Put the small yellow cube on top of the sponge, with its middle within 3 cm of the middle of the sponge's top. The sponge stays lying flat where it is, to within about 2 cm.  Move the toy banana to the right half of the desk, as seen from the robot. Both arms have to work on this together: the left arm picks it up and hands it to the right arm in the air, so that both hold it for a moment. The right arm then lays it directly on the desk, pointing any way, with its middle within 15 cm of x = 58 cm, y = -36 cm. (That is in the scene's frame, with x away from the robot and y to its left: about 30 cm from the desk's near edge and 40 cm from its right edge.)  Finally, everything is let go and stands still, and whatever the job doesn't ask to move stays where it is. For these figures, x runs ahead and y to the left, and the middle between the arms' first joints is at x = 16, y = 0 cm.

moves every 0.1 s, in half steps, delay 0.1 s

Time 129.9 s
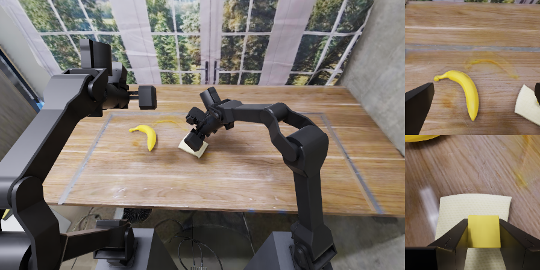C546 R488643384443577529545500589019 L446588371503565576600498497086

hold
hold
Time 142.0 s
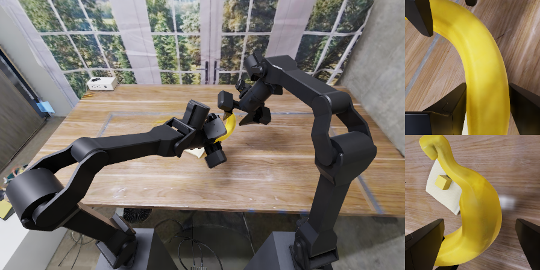C546 R524617376458589517590543502062 L513623365552561559539544419029

R498510501500502500500
R498510501
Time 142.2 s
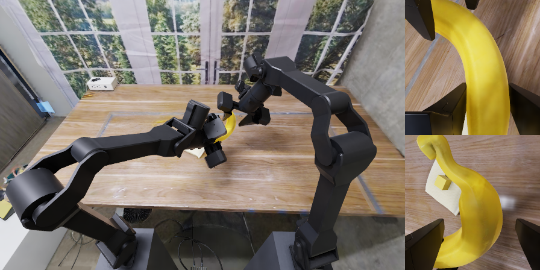C546 R524618376458589517590543502062 L513623365552561559539544419029

R496510501
R496506501
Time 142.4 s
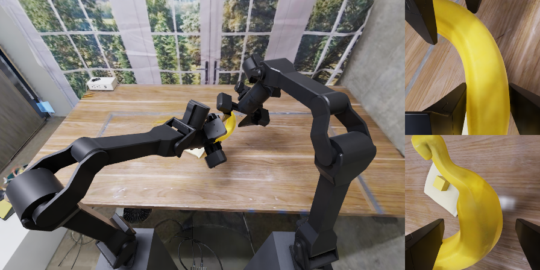C546 R523618376458589517591542502062 L513623365552561559539544419029

R498508501499502502500
R500506500
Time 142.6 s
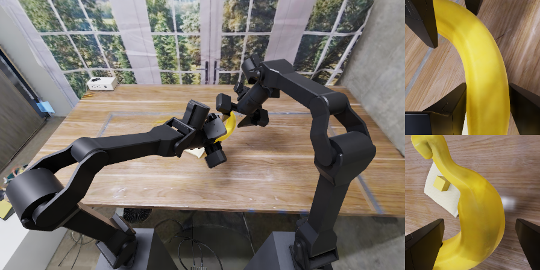C546 R523619376458589517590543502062 L513623365552561559539544419029

R498504499499500502460
R500500500500500500460
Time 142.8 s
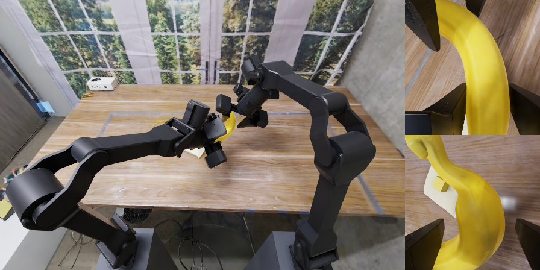C546 R523620376458589517590543501055 L513623365552561559539544419029

R500500500498500499460
R502500501498502499470
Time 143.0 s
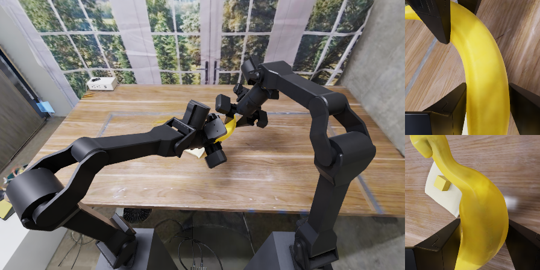C546 R522620376457589517590543501031 L513623365553561559539544419029

R502500501500502500471
R500500500500500500472
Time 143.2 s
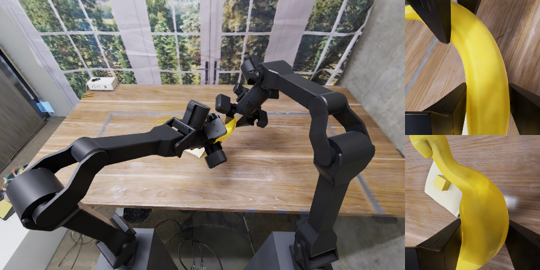C546 R522620376457589516590543501030 L513623365553561559539544419029

R500500500500500500472
hold
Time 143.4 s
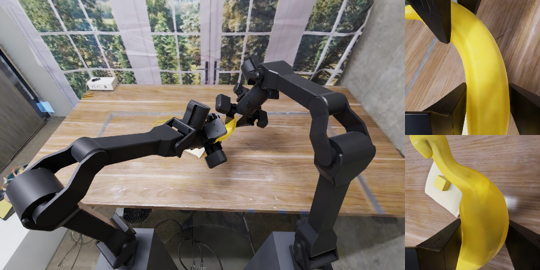C546 R522620376457589517590543501030 L513623365553561559539544419029

hold
hold
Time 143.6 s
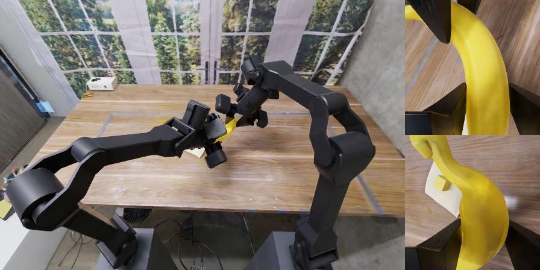C546 R522620376457589517590543501030 L513623365553561559539544419029

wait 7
L500500500500500500528
L500500500500500500528
L500500500500500500527
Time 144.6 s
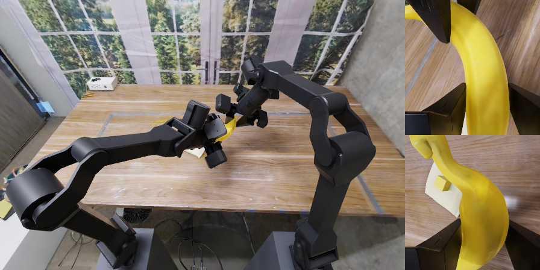C546 R523620376457589517590543501030 L513623365553561559539544419040

L500498500500500500506
hold
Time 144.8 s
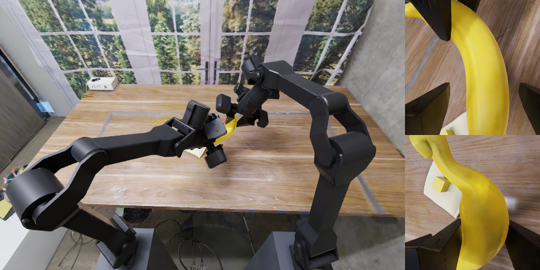C546 R523620376458589517590543500030 L513623365553561559539544419058

hold
hold
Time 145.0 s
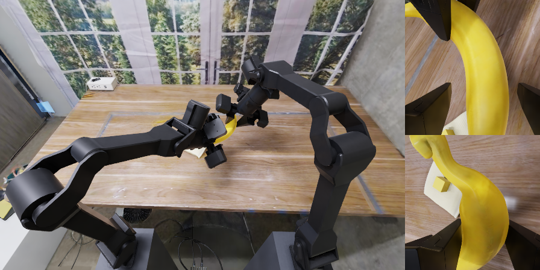C546 R523620376457589517590543500030 L513623365552562559539544419056

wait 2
L492500491
L484498483
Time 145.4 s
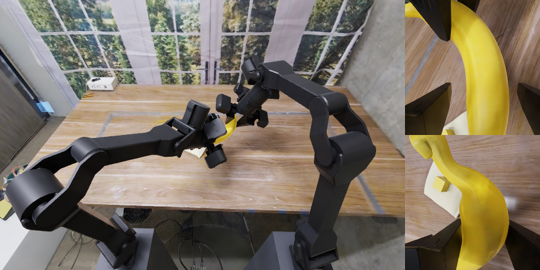C546 R523620376457589517590543501030 L512623364553561559539544419056

L478500477
L477498478
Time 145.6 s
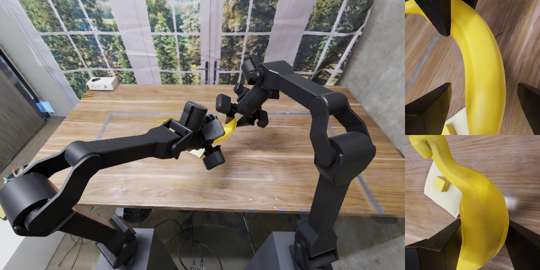C546 R523620376457589517590543501030 L511623363552561559540544419056

L479498479
L479498479
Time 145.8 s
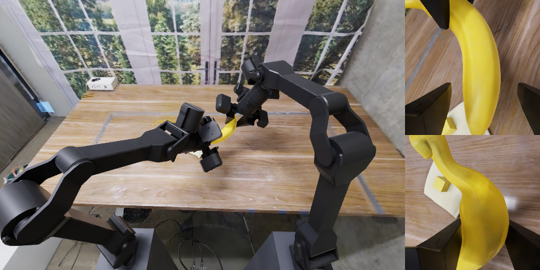C546 R523620376457589517590543501030 L508622361552561559540544419056

L479500479
L485500481
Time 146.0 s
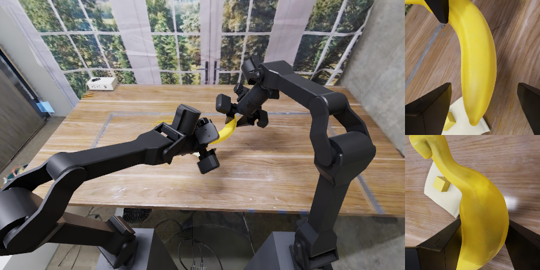C546 R523620376457589517590543501030 L506622359552561559540544419056

L465474464500500500530
L446448444500500500530
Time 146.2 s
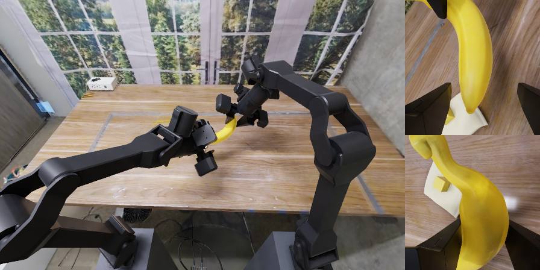C546 R523620376457589517590543501030 L504621356552561559540544420063

L462464459500500500517
L488490486
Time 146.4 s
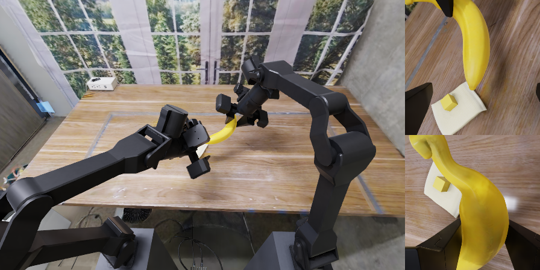C546 R523620376457589517590543501030 L499616351552561559540544420088

hold
hold
